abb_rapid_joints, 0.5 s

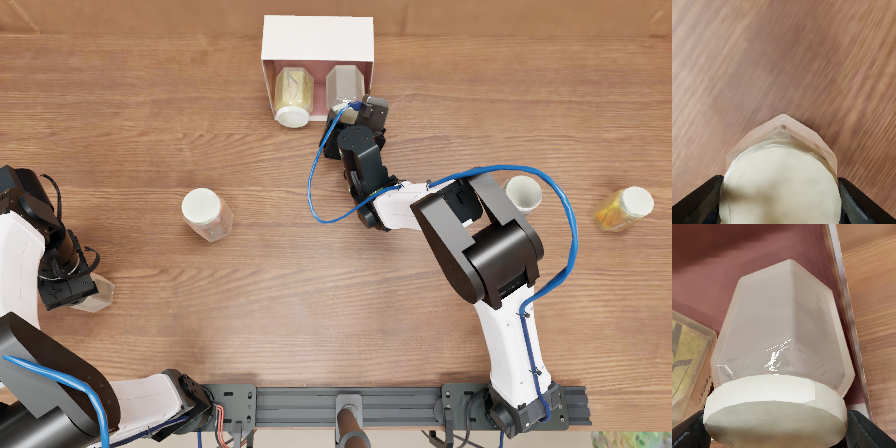R joints 32 135 70 42 20 31, 526 0 45, 92 16 -36, 2 -94 -35, 64. L joints 34 90 58 -56 -20 -85, 187 450 91, -17 29 -94, 87 49 0, 54. Camera 63 35 791, 31 -2 -95, 0 -100 2
T_ROB_R: MoveAbsJ [32.0,134.6,69.7,42.0,20.5,31.0], vmax, fine, tool0;
T_ROB_R: g_MoveTo 64.1;
T_ROB_L: MoveAbsJ [34.0,89.6,57.8,-56.2,-20.0,-84.8], vmax, fine, tool0;
T_ROB_L: g_MoveTo 53.9;

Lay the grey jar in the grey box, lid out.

T_ROB_R: MoveAbsJ [32.0,134.6,69.3,41.9,20.6,31.0], vmax, fine, tool0;
T_ROB_R: g_MoveTo 23.6;
T_ROB_L: g_MoveTo 12.6;
